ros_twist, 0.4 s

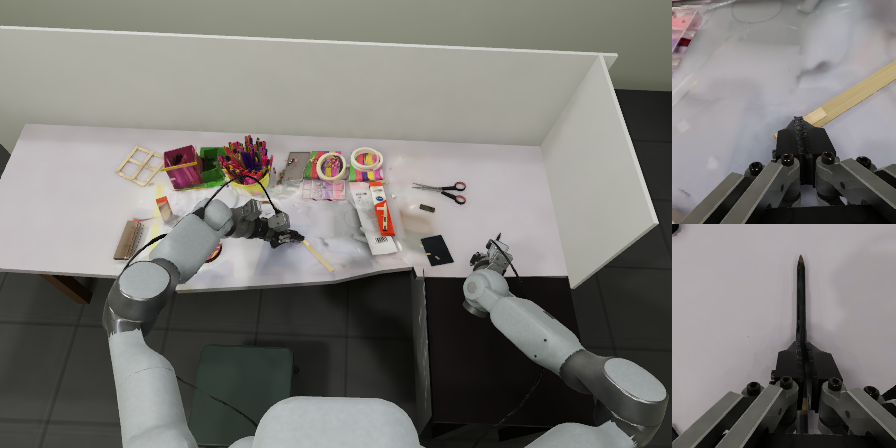R 623 -436 9, 59 -33 -74, -48 -88 0, 7. L 655 103 12, 20 -68 -70, -96 -27 -1, 0. Camera 37 10 1233, 48 0 -88, 4 -100 2

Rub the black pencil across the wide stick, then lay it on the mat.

right_twist: {linear: {x: -0.001, y: 0.027, z: 0.110}, angular: {x: 0.02, y: 0.01, z: 0.01}}
right_gripper: {position: 0.000}
left_twist: {linear: {x: 0.000, y: 0.000, z: 0.000}, angular: {x: 0.00, y: 0.00, z: 0.00}}
left_gripper: {position: 0.000}
